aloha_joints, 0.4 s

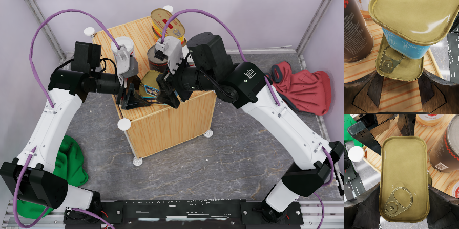R joints 48 94 115 -52 -16 -6, 260 43 378, 36 79 -49, 90 -44 -5, 53. L joints -13 82 88 -54 62 45, 284 101 319, 10 -93 -35, -99 -12 1, 50. Camera -156 1 961, 50 3 -86, 1 -100 -3
[-0.230, 1.432, 1.530, -0.951, 1.080, 0.792, 0.59, 0.834, 1.635, 2.007, -0.908, -0.273, -0.105, 0.63]

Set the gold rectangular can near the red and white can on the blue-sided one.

[-0.230, 1.432, 1.530, -0.951, 1.080, 0.792, 0.42, 0.843, 1.644, 2.004, -0.823, -0.197, -0.093, 0.42]
